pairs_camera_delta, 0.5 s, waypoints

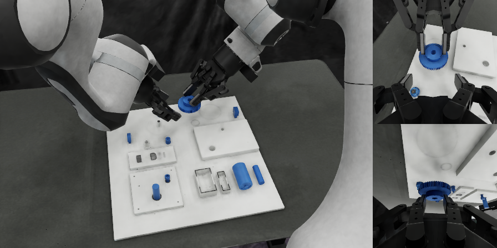R 17 -76 940, -69 67 25, 42 66 -62, 30. L -43 -46 931, 58 33 74, 42 66 -63, 75. Camera 720, 0 -69 -73

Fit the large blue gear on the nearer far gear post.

R: position x=+0 y=+0 z=+1 grip=-30 | L: position x=+23 y=-6 z=+9 rotation rx=+0.0 ry=+0.2 rz=+0.0 grip=+1
